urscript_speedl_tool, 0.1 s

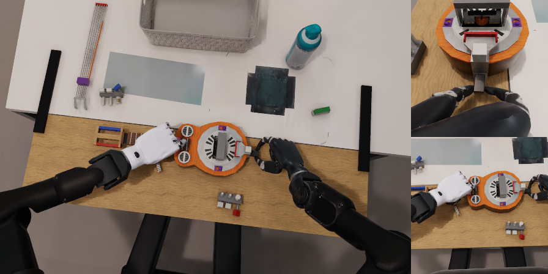R 147 1013 160, -70 72 3, 7 3 100, 14, tips -16 97 166, -15 138 176, -33 104 137, -39 104 115, -53 104 115. L -90 975 166, 23 97 -10, 91 -18 36, 56, tips 41 98 150, 42 175 145, 50 116 106, 63 116 91, 86 113 82. Camera 1038, 0 98 20, 100 0 0

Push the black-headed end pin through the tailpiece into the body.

speedl(in_tool([-0.018, -0.003, -0.010, 0.00, 0.00, 0.00]), a=5) # right
rq_move(255) # right
set_thumb([0.000, 0.000, 0.000]) # right
set_index([0.000, 0.000, 0.000]) # right
set_middle([0.000, 0.000, 0.000]) # right
set_ring([0.000, 0.000, 0.000]) # right
set_little([0.000, 0.000, 0.000]) # right
speedl(in_tool([0.000, 0.000, 0.000, 0.00, 0.00, 0.00]), a=5) # left
rq_move(0) # left
set_thumb([0.000, 0.000, 0.000]) # left
set_index([0.000, 0.000, 0.000]) # left
set_middle([0.000, 0.000, 0.000]) # left
set_ring([0.000, 0.000, 0.000]) # left
set_little([0.000, 0.000, 0.000]) # left
